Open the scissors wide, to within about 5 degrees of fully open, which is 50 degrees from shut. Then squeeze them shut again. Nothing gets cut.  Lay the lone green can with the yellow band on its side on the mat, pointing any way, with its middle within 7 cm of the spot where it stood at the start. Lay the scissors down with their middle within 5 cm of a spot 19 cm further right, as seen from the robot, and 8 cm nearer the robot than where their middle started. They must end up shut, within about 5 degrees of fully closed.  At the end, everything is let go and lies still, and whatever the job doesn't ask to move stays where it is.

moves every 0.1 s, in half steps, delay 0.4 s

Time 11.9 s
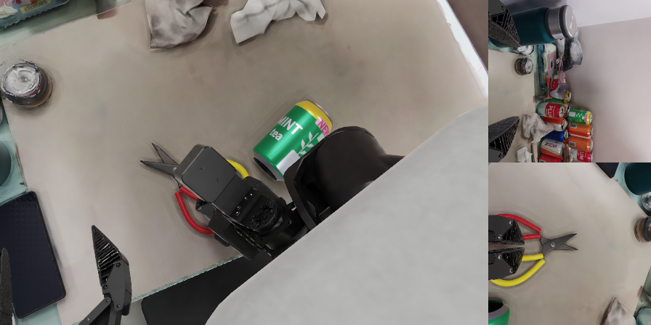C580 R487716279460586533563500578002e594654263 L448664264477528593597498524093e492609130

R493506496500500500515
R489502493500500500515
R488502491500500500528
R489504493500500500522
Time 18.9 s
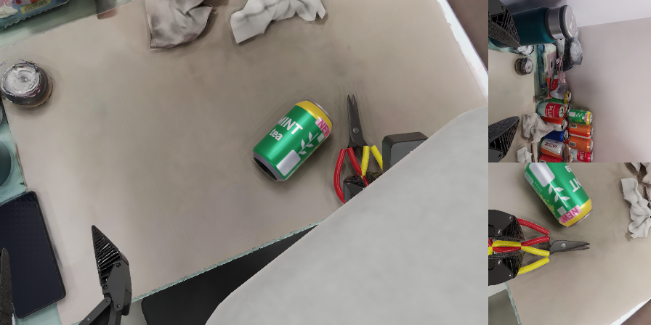C580 R541716280493586550599501513012e620639212 L448664264477528593597498524093e492609130

R499516502
R498510501
R497504503
hold
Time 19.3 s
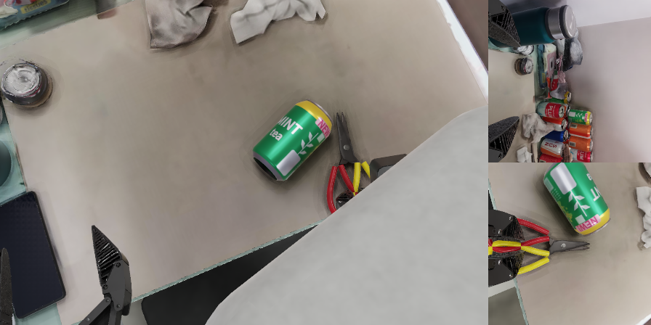C580 R540719278492586550599500515012e620639211 L448664264477528593597498524093e492609130

hold
hold
hold
hold
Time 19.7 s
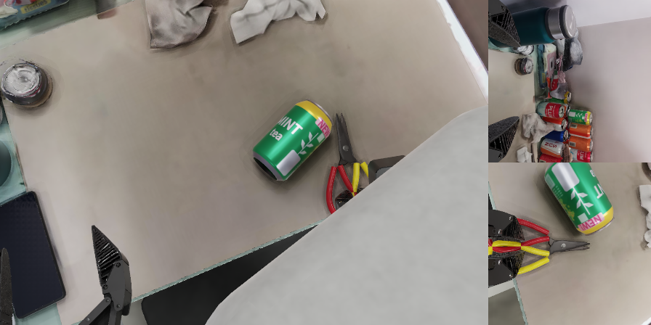C580 R540721278492586550599500515012e619639211 L448664264477528593597498524093e492609130

hold
R501500498500500500515
R501500498500500500515
R500488500500500500513
R500474500500500500506
R502460515491502504510
R506454533483502510509
R508446564484506512540
R514452572483508510540
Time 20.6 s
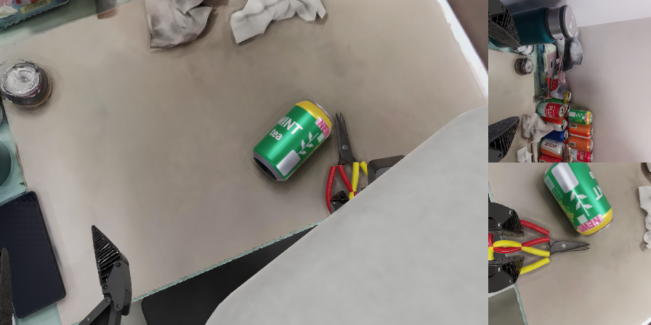C580 R539720278492586550599500515025e619639212 L448664264477528593597498524093e492609130

R507464558492506506540
R506476539502502501533
R499488510500500500522
R500494506502500501512e493502494
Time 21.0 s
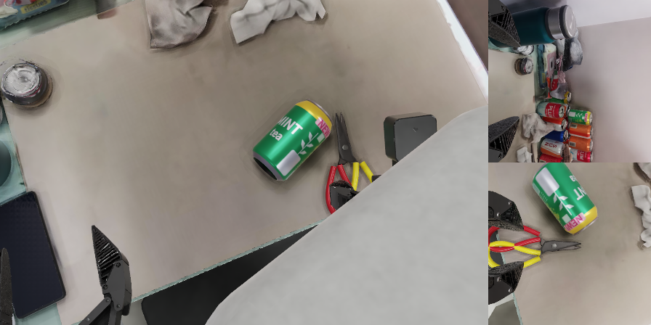C580 R540712282487592537599509513051e619641216 L448664264477528593597498524093e492609130

R499496502
hold
hold
hold
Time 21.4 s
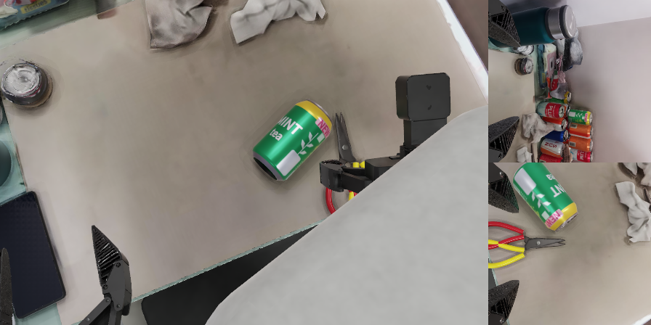C580 R540708288486592535599511512092e617644220 L448664264477528593597498524093e492609130

hold
hold
hold
hold
hold
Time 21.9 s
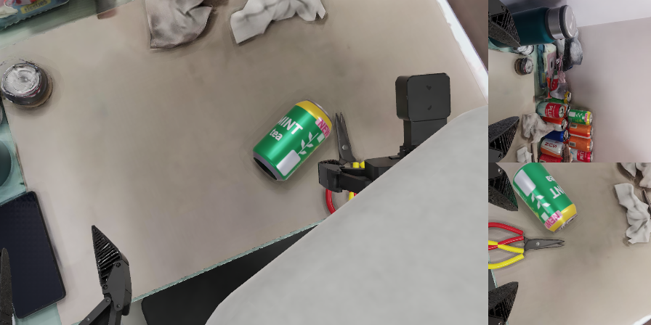C580 R540708288486592536599511512093e617644219 L448664264477528593597498524093e492609130

hold
hold
hold
hold
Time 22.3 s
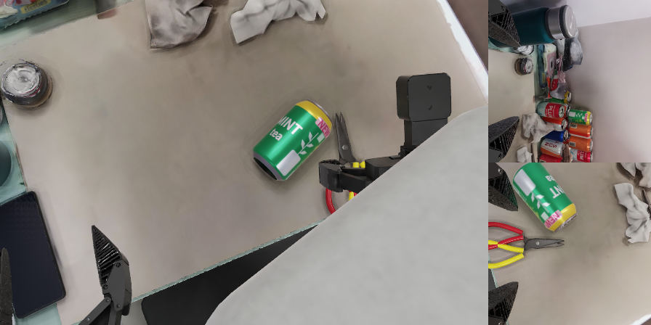C580 R541708288486592536599511512093e617644219 L448664264477528593597498524093e492609130

hold
hold
hold
hold
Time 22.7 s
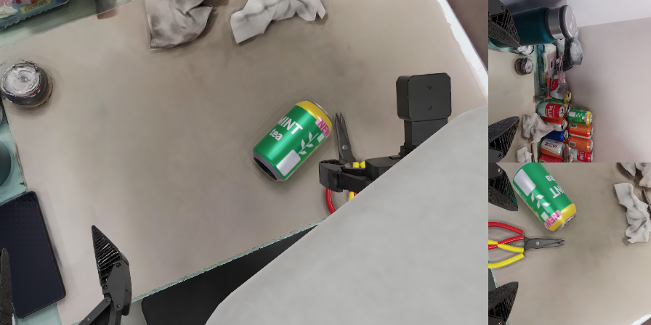C580 R541708288486592536599511512093e617644219 L448664264477528593597498524093e492609130

hold
hold
hold
hold
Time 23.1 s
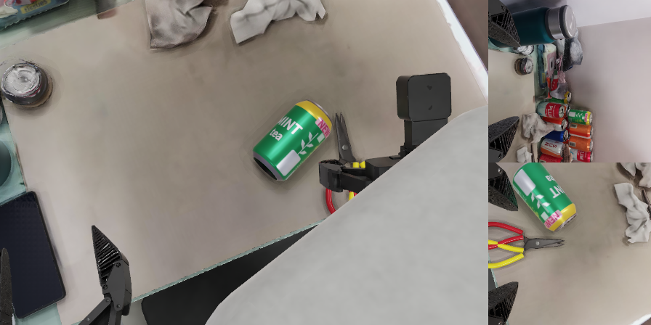C580 R541708288486592536599511512093e617644219 L448664264477528593597498524093e492609130

done
